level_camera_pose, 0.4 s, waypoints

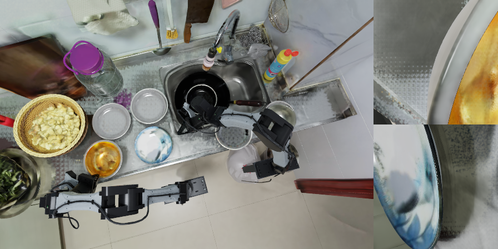R -25 1018 207, -76 53 -37, 49 85 19, 15. L -397 987 -1, 15 86 49, 27 -51 82, 5. Camera 1085, 0 97 23, 100 0 0
R494755302424553463549585519015 L401747250515586549527449582005

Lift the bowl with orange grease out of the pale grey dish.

R492754303423553464549585520015 L400751248515585550524448582000
